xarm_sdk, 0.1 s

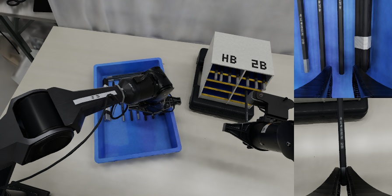R 309 -259 157, 35 -1 -94, -2 -100 0, 7. L 370 7 44, 13 5 -99, 37 -93 0, 25. Camera 82 -42 654, 47 12 -87, 24 -97 0
right.set_servo_cartesian([309.2, -259.2, 157.4, 179.9, -20.5, -1.2])
right.set_gripper_position(59)
left.set_servo_cartesian([370.0, 7.4, 44.3, 179.7, -8.0, 21.9])
left.set_gripper_position(213)

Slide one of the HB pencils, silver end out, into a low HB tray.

right.set_servo_cartesian([345.7, -261.0, 151.2, 179.8, -20.5, -1.1])
right.set_gripper_position(0)
left.set_servo_cartesian([370.1, 7.3, 44.3, 179.7, -8.0, 21.9])
left.set_gripper_position(221)
